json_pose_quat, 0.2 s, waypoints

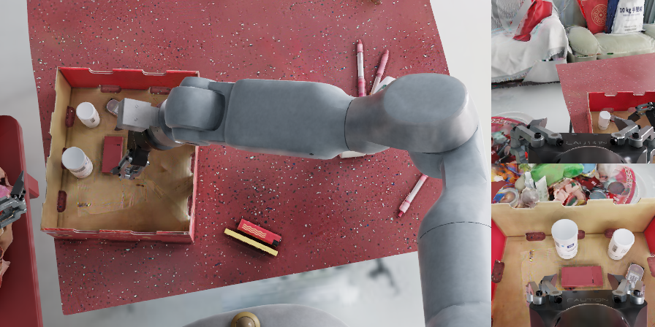R 480 172 45, 13 55 -83, 97 -24 0, 78. L 425 334 242, 80 -20 -56, -24 -97 0, 101. Camera 110 0 1279, 24 -4 -97, -18 -98 0
{"right": {"position": [0.480, 0.172, 0.045], "rotation": [0.182, -0.752, -0.591, -0.230], "gripper": 0.078}, "left": {"position": [0.425, 0.334, 0.242], "rotation": [0.058, 0.878, -0.106, 0.463], "gripper": 0.101}}

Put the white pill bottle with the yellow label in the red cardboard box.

{"right": {"position": [0.472, 0.141, 0.098], "rotation": [0.171, -0.781, -0.548, -0.247], "gripper": 0.079}}
